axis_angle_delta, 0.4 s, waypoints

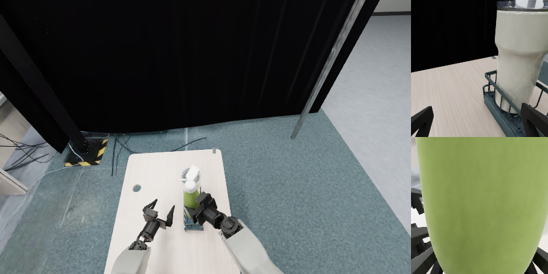R 523 111 236, 64 69 -33, 73 -68 -1, 71. L 544 246 159, 93 -35 -9, -36 -93 0, 88. Base. Camera 158 59 1069, 66 0 -75, 0 -100 0

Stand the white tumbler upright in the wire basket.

right position: 0.1 0.3 -0.9; rotation: 0.04 -0.93 0.36 0.5; gripper: 2.9
left position: -0.1 0.0 0.0; gripper: 9.0
base: 0.0 0.0 0.0
